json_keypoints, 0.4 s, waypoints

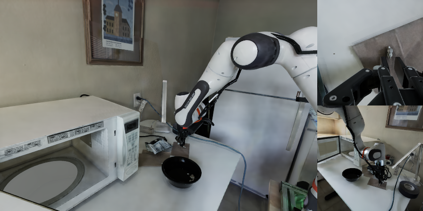R 589 -238 28, 1 -21 -98, 0 98 -21, 18. Camera 197 563 522, 58 -77 -27, -79 -61 6
{"arm": {"points": [588.1, -213.1, 145.2, 589.2, -256.7, 31.7, 589.0, -219.2, 23.8]}}

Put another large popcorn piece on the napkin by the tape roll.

{"arm": {"points": [564.5, -181.3, 207.6, 564.0, -222.1, 93.1, 564.5, -184.0, 86.1]}}
